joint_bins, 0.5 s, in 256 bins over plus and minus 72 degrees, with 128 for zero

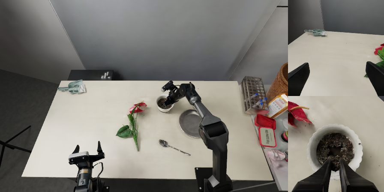R joints 25 124 -105 17 57 -34, 479 -108 131, 28 29 -91, 69 -72 -1, 14. L joints 17 2 -2 0 21 -2, 174 327 179, 95 17 -27, 18 -98 2, 100. Camera -83 31 1001, 56 2 -83, 1 -100 -2

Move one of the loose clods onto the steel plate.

118 119 143 131 130 110 0 128 128 128 128 128 128 255
